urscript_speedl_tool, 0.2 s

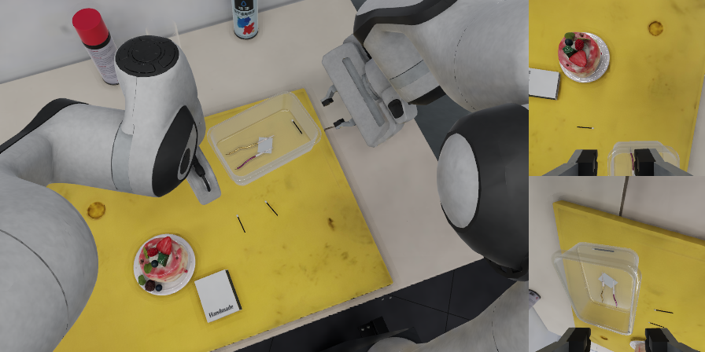R 138 744 453, -66 74 -12, 47 29 -83, 38. L -130 669 309, 0 100 0, -50 0 86, 26. Camera 918, 0 92 39, 100 0 0

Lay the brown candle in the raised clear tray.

speedl(in_tool([0.005, 0.002, 0.011, -0.02, 0.00, 0.00]), a=5) # right
rq_move(127) # right
speedl(in_tool([0.000, 0.000, 0.000, 0.00, 0.00, 0.00]), a=5) # left
rq_move(167) # left
